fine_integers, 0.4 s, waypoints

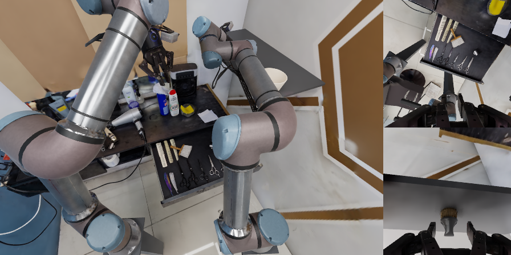R 759 -278 484, 41 -71 -58, 86 50 0, 58. L 431 78 554, -33 -28 -90, 65 -76 0, 22. Camera -88 -5 921, 62 -2 -78, -3 -100 0
75924,-27752,48406,11183,19498,-5817,5805,43115,7804,55364,27488,10073,-6212,2215

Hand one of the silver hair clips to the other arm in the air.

72363,-22139,55436,11197,19437,-5765,2589,43116,7812,55368,27489,10069,-6211,2189
